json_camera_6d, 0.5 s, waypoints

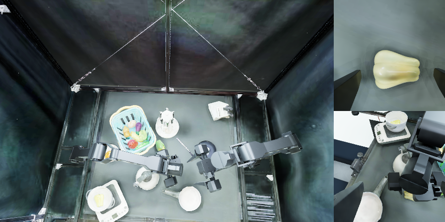R 109 253 880, -74 44 51, -27 -89 36, 86. L 16 312 1152, 27 29 92, 29 88 -36, 83. Camera 1218, 0 -38 -92
{"right": {"position": [0.109, 0.253, 0.880], "rotation": [-0.616, -0.127, -0.778, -0.273, -0.891, 0.362], "gripper": 0.086}, "left": {"position": [0.016, 0.312, 1.152], "rotation": [0.918, -0.365, -0.153, 0.291, 0.885, -0.364], "gripper": 0.083}}

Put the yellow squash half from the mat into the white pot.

{"right": {"position": [0.109, 0.253, 0.880], "rotation": [-0.616, -0.127, -0.778, -0.273, -0.891, 0.362], "gripper": 0.086}, "left": {"position": [0.018, 0.319, 1.169], "rotation": [0.921, -0.357, -0.156, 0.281, 0.887, -0.368], "gripper": 0.042}}
